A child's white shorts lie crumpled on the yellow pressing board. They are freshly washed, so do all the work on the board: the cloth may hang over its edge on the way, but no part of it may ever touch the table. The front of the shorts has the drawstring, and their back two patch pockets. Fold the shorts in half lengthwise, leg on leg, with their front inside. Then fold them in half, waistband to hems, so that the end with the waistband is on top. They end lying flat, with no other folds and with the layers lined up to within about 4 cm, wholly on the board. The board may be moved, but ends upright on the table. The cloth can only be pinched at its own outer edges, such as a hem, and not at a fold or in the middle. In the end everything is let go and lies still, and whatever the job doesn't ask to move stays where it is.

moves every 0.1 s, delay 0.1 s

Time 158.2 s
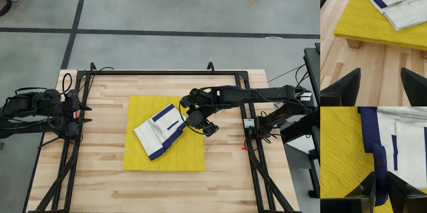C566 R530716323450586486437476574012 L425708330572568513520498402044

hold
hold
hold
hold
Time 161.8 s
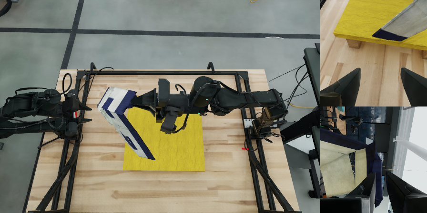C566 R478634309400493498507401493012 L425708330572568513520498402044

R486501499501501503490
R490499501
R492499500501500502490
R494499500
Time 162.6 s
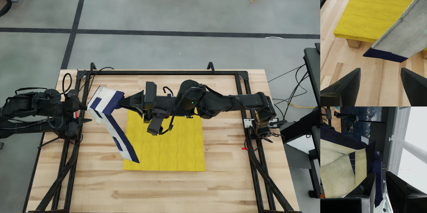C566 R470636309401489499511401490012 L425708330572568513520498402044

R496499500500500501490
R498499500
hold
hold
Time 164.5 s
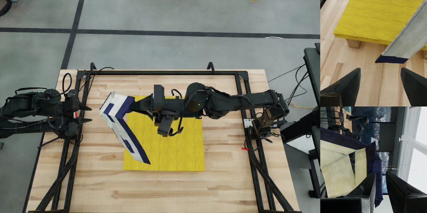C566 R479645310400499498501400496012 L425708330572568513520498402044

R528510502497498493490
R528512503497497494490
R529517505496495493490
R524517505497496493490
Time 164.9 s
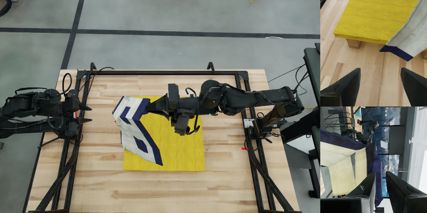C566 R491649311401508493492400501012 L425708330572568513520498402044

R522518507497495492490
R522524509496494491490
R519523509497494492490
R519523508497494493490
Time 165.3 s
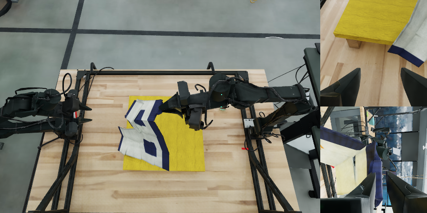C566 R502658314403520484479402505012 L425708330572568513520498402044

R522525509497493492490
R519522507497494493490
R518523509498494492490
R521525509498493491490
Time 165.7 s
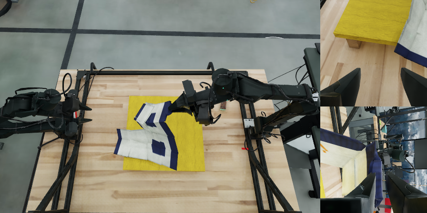C566 R509665317407527477470405508012 L425708330572568513520498402044

R520521509498494492490
R520522508498494492490
R521525508498493491490
R519523507498494492490
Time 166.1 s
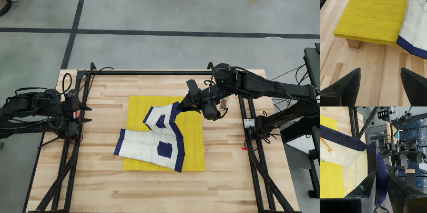C566 R518673321413537468459409508012 L425708330572568513520498402044

R518522509499493493490
R518526512499492493490
R516523512499493493490
R515524511499492493490
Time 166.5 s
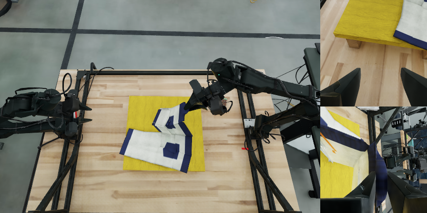C566 R526683326421545459449414505012 L425708330572568513520498402044

R516527513499490492490
R514524513500491494490
R514523512501492494490
R515526514500491493490
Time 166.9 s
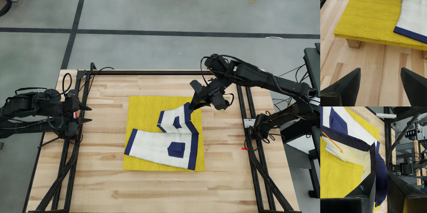C566 R532692331431551449441419499012 L425708330572568513520498402044

R514523512500492493490
R514523513501491494490
R516527513501491492490
R514524513501492494490
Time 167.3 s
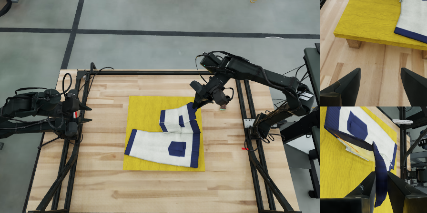C566 R539703337445558441433426490012 L425708330572568513520498402044

R514523512502493491490
R515526516503495487490
R513522513502496489490
R514522513503497488490
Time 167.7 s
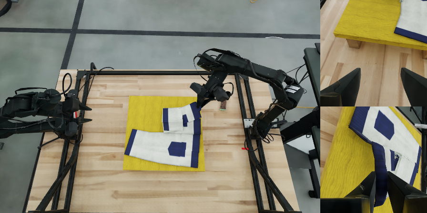C566 R545712343459567438424437482012 L425708330572568513520498402044

R514524514503497487490
R511520512503497489490
R508518509503500488490
R506517508503503487490
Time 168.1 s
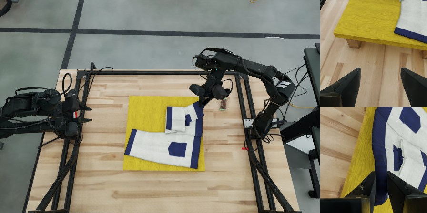C566 R548718347470574440417448478012 L425708330572568513520498402044

R505515506503504489490
R502512504502505490490
R500511502502506489490
R499510502502507490490
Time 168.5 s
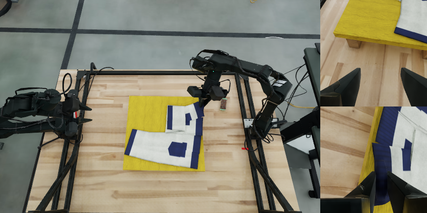C566 R550724349480581444408465482012 L425708330572568513520498402044

R499506501501504494490
R499505501501503495490
R499505502501503495490
R500505501501504495490
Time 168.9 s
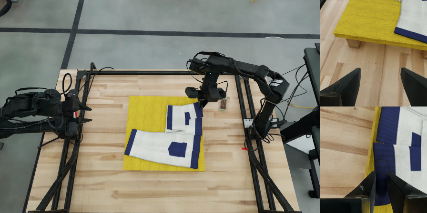C566 R549726349483583446405472486012 L425708330572568513520498402044

R500505501500504495490
R500506501500503495490
R499505501501503495490
R500503500501502496490
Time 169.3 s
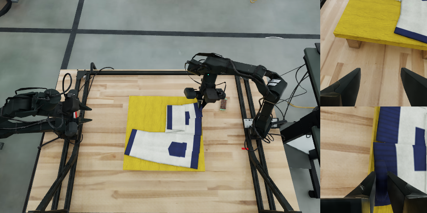C566 R549727349487584448403479490012 L425708330572568513520498402044

hold
hold
hold
hold
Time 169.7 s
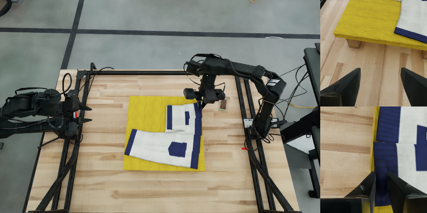C566 R549728349488585449402481492012 L425708330572568513520498402044

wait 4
R500500500500500500520 L505500501500500500493
R500500500500500500520 L511500503500500500493
R500500500500500500517 L515501504500500500495
L515501503
L511501502
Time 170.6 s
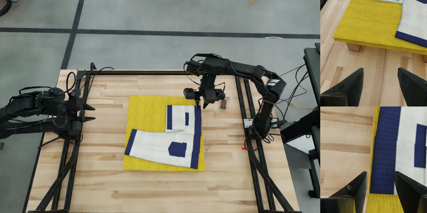C566 R549728349488585449402481492031 L430708331572568513519498402037

L511501503500500499500
R500500500 L513500504
R500499500 L515501504
R500499500 L515501503
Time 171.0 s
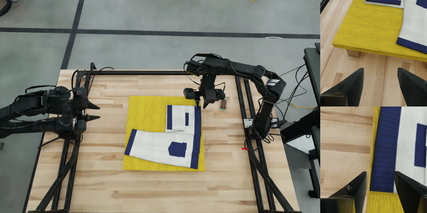C566 R549728349488585449402481492031 L435708333573567513520498402037

R500498500 L515502503500501500500
R499498501 L514502504
R499498500 L514500504500501499500
L512500503
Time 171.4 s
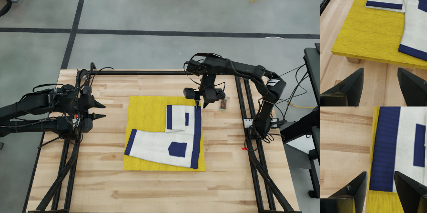C566 R549727349488585449402481492031 L441708334574567513519498402037

R500499500499501500500 L513501503
L514502503
R500499500499502501500 L514502502
R500499500 L514500504500500499500
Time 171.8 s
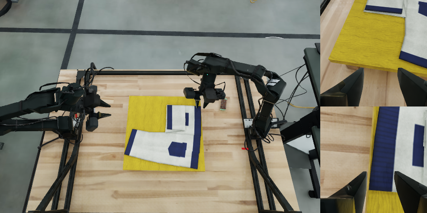C566 R549727349487584448402481493031 L447708335574566512518498402037

R500499500499502500500 L515500504
R500499499498503500500 L515501504500501499500
R500498500499503500500 L515501503
L512501503
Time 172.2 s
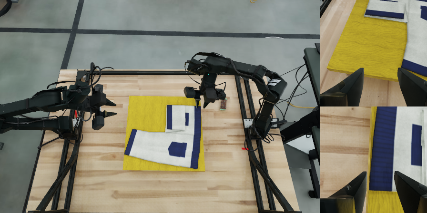C566 R549726349485584447402480496031 L452709337574566512518497402037

R500498500499502501500 L512500502500500499500
R500497500498503501500 L514501503
R500496500498504501500 L515501504500500499500
R500497500498504501500 L515502504
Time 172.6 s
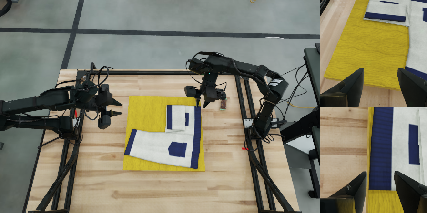C566 R549726349483583447402479500031 L457710338574566511517497402037

R500496499498504501500 L515501504500501499500
R500496499498504500500 L514501503
R499496500498504500500 L514502503
R500497500498504501500 L512501503
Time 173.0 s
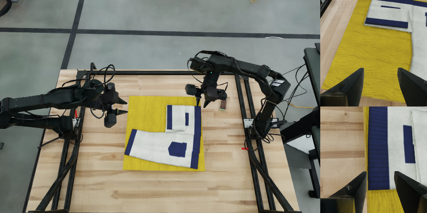C566 R549724349479581446403478505031 L463711340575566511517497401037

R500497500498504501500 L512501503500500499500
R500497500498504501500 L514501504
R499497500498504501500 L515502503500501499500
R499497500498504501500 L515502503
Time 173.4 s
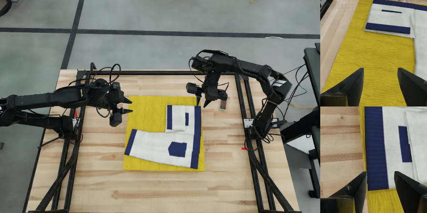C566 R549723349475580445403477511031 L469711341575565511516497401037

R500497499498504501500 L514502504
R499496500498505501500 L514503504501500499500
R499496500498505501500 L515501503
R499498500499503500500 L510501502
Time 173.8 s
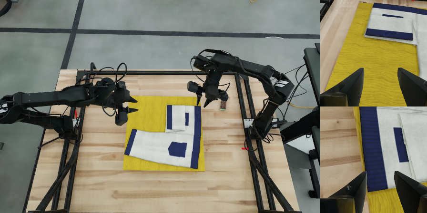C566 R548722349471578445404477518031 L474712342576564510516497401037

R499498500498503501500 L509501502500501499500
R500497500498504501500 L512502503
R500497500497506501500 L514502504
R499498500497506501500 L515502504
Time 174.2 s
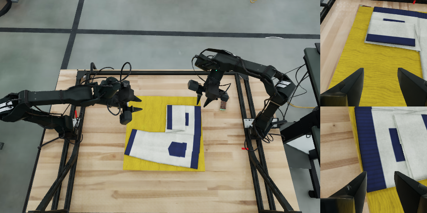C566 R548721349466576445406476525031 L480712344577563510515497401037

R499498500497506501500 L515502503500501499500
R499497500497505501500 L514502503
R499498500498504501500 L510501502
R499498500498504501500 L510501503500500499500
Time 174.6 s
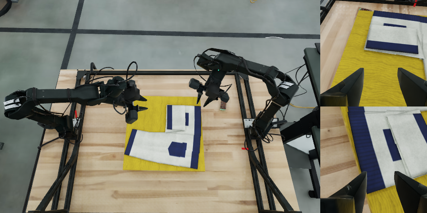C566 R548720349462574445408476531031 L484713345578562510515497401037

R499498501497505501500 L513502503500501498500
R499497501497506501500 L515503504
R499498500497507501500 L515503503
R499499500497507501500 L514502504500500499500
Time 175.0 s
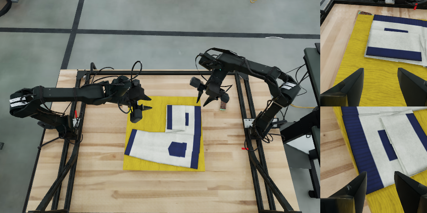C566 R547719349456571446412476540031 L490714346579561509514497401037

R499498500498505501500 L511502503
R499498501498506502500 L511502504500501498500
R499499501497507502500 L513504503
R499500500496507501500 L515504503
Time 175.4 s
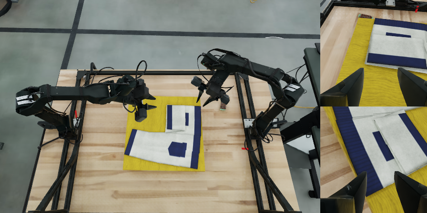C566 R547719349450569448416475549031 L495715348580560508513496401037

R498499501496507502500 L514504502501501499500
R499498501497507502500 L512503503
R499499501496508501500 L512504504500500498500
R498500500496508501500 L514504503
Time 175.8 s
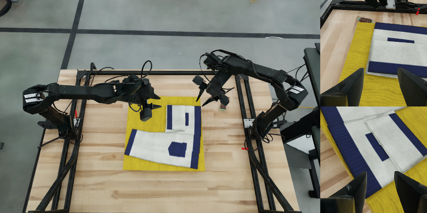C566 R546718349444566449421476557031 L500716349581558508512497401037

R498501501496509502500 L514505503500501498500
R498500502496509502500 L514504503
R499500502495509502500 L513506503500501498500
R498501501495510502500 L513506503
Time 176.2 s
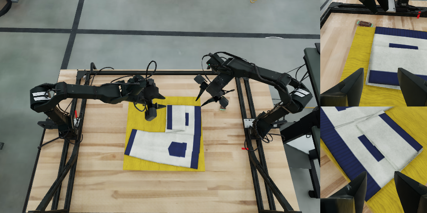C566 R545719349436561454430478569031 L506719350582556507511497401037

R498501500495511503500 L513507503500501498500
R499501501497508502500 L509505502
R499502501496508502500 L509506503501501498500
R498503502495511503500 L511506503
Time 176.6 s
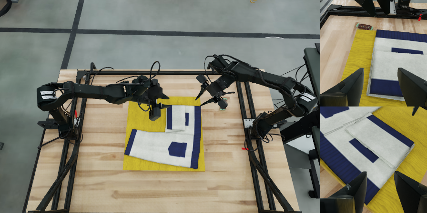C566 R545719350429557459440480577031 L510721351584555507510497401037

R498503501494511502500 L510508502500501498500
R498503502494513502500 L508509502500501498500
R497504502494515503500 L508511502500502497500
R498504501495511502500 L505508501
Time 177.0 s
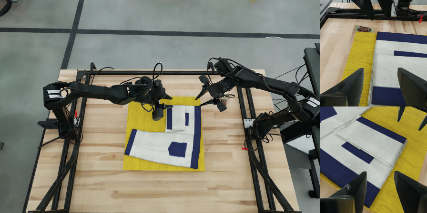C566 R544720350421552468454484588031 L514724352585552506508497400037

R498504502494511503500 L503510501500501498500
R499506503494514504500 L503512500500501498500
R499507502493515503505 L502515501
R499505501494513502505 L500514499
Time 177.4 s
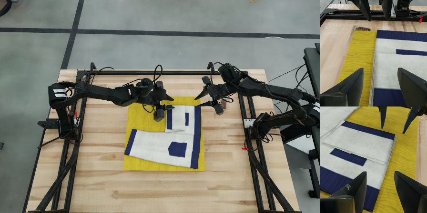C566 R543722351414546480472490596032 L515728352587549504507497400037

R499504501495511502500 L499513500
R500503501497507502500 L500509500
R500503501496508502500 L500508500
R500504500496509502500 L499510500
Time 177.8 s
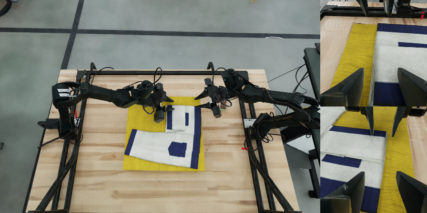C566 R542724351410543489486495599036 L515732352587549504507496400037

R499505500495510502500 L499510500
R500504500496507501500 L499507500
R500505499498503501500 L499505500
R500506500 L499504499
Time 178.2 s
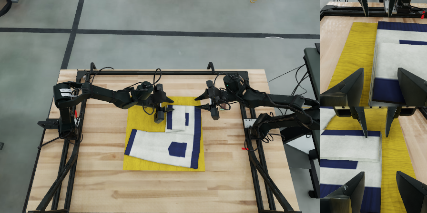C566 R542726351409541497497500600036 L516733352588548504507497400037

R500506500 L499504499
R500505500 L499504499
R500506499 L499505500
R500506499 L500504500
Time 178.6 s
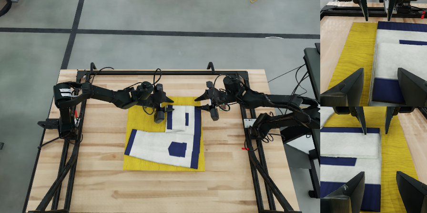C566 R542728351409540497497500600036 L516733352588548504507497400037

R501506500 L500502500
R501504500
R500504499 L499502499
R500505500 L499503499
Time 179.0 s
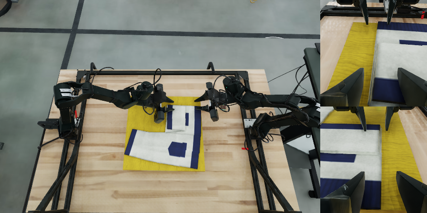C566 R542729351409541498497500600036 L516733352588548504507497400037

R500506500 L499503498
R500505499
R500506499 L500502499
R500505500 L499502500
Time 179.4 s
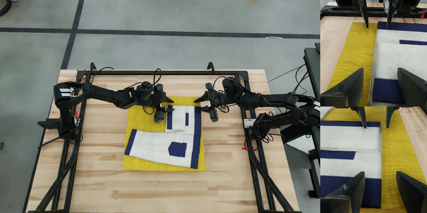C566 R542731351409540497497500600036 L516733352588548504507497400037

R500503500
R501502500 L499503500
R501502499 L500502500
R501503499 L499503499
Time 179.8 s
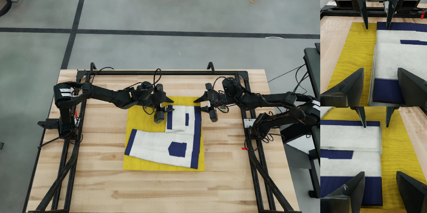C566 R541732351408540497497500600036 L516733352588548504507497400037

R501502500 L499502499
R501502500 L500502499
L499503499
L500502499
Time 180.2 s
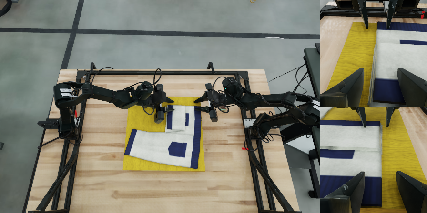C566 R541732351408540497497500600036 L516733352588548504507497400037

L499503500
L499503500
L499502500
L499503499
hold
L499503500
L499503499
hold
L500502500
L499503499
L499503499
L499503500
R500497498500503499500 L499495501500504500500
R500493496500507499500 L499488500500507500500
R500495497500506500464 L499489501500505500463
R499497499500502501464 L500495501500502500463
R499498500500499501477 L501496500500500499476
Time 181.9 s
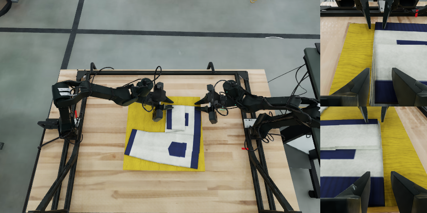C566 R542731350409542503504501600018 L515732352587549499500496400018

R499498500501499501488 L501497500500500500489
R499498500501500501488 L501498499500500500489
R499498500500500500488 L501496500501500499489
hold
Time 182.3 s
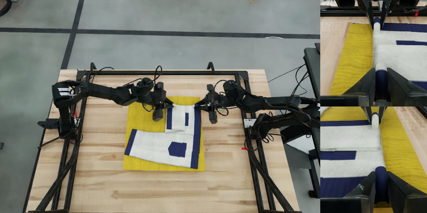C566 R541731350409541503504500600012 L515732353587549499501496400012

R499498501
hold
hold
R500497500 L500494500
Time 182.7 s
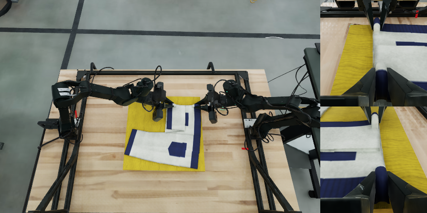C566 R541731350409541503504500600012 L515731353587549499501497400012

R500496500 L499489499
R500498499 L500489500
R500498500 L498492500
R500498500 L497491499
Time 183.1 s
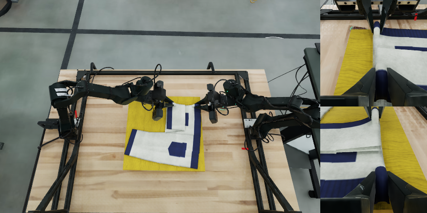C566 R541730350409541503503500600012 L515728352587549499501497400012

R500498500 L496490500
L497491500
R500498500 L498492500
R500498500 L498492500
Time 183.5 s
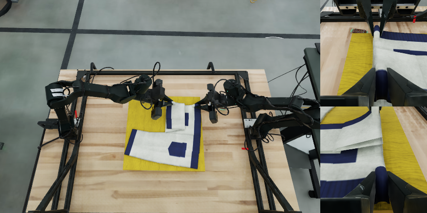C566 R541729349409541503503500600012 L514724352587549499501497400012

L498493499
R500499500 L498495499
L498495499
R500499500 L498494500
